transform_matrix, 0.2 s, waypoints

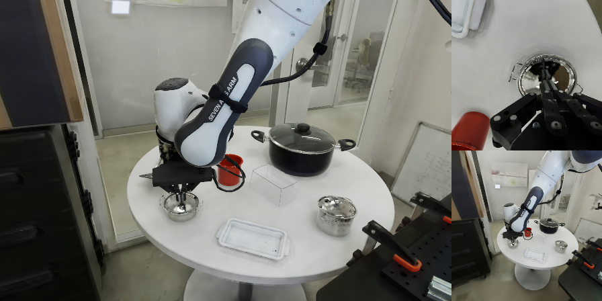R 615 306 54, 15 -7 -99, 40 92 -1, 4. Camera 38 552 519, 74 -50 -45, -56 -83 2
matrix: -0.906 0.397 0.146 0.615 0.390 0.918 -0.071 0.306 -0.162 -0.007 -0.987 0.054; gripper: 0.004

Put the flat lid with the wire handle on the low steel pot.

gripper: 0.046
